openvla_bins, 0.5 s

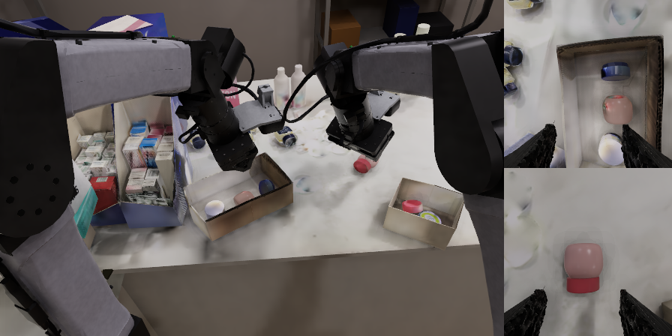R 226 -36 706, 39 41 82, 72 43 -55, 58. L -23 -22 642, 27 44 86, 41 76 -51, 51. Camera 549, -9 -72 -69

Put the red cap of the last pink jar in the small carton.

130 141 141 128 128 128 157 128 128 128 128 128 128 138
